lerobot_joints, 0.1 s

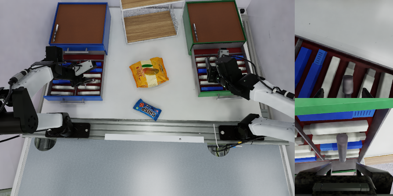R joints 37 64 34 -19 21 29, 275 -270 127, 70 8 -70, -4 100 8, 46. L joints 3 74 36 -32 33 69, 256 324 87, 31 -52 -80, -93 -35 -13, 46. Camera -162 28 898, 35 1 -94, 1 -100 0
{"right_j1.pos": 36.9, "right_j2.pos": 63.7, "right_j3.pos": 33.7, "right_j4.pos": -18.5, "right_j5.pos": 21.4, "right_j6.pos": 28.5, "right_grip.pos": 48, "left_j1.pos": 3.4, "left_j2.pos": 74.4, "left_j3.pos": 35.8, "left_j4.pos": -31.6, "left_j5.pos": 33.3, "left_j6.pos": 69.0, "left_grip.pos": 48}

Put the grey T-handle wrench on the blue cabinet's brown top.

{"right_j1.pos": 36.2, "right_j2.pos": 66.2, "right_j3.pos": 33.6, "right_j4.pos": -17.8, "right_j5.pos": 20.4, "right_j6.pos": 27.8, "right_grip.pos": 48, "left_j1.pos": 3.0, "left_j2.pos": 77.5, "left_j3.pos": 35.8, "left_j4.pos": -30.7, "left_j5.pos": 33.0, "left_j6.pos": 68.6, "left_grip.pos": 48}
